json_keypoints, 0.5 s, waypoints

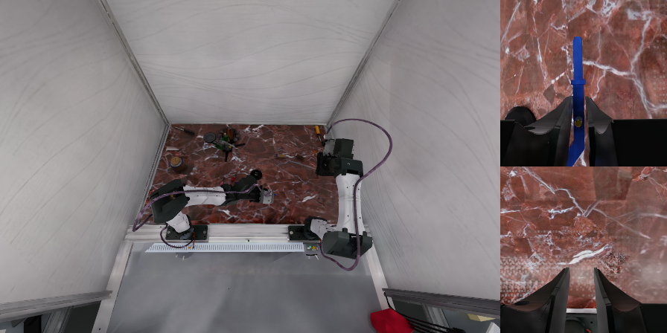R 239 -335 229, 57 1 -82, 1 -100 0, 23. L 176 -82 92, 18 -82 -54, -91 7 -41, 10. Camera -178 4 964, 51 -1 -86, 0 -100 1
{"right": {"points": [170.4, -335.7, 327.7, 238.9, -313.3, 229.4, 239.5, -356.2, 229.4]}, "left": {"points": [154.5, 16.7, 157.6, 162.1, -80.5, 86.1, 189.7, -82.8, 98.6]}}

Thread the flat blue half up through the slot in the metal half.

{"right": {"points": [170.5, -335.7, 327.6, 238.9, -313.3, 229.2, 239.6, -356.2, 229.2]}, "left": {"points": [201.0, 5.3, 169.2, 216.7, -102.5, 118.0, 230.3, -105.5, 132.3]}}
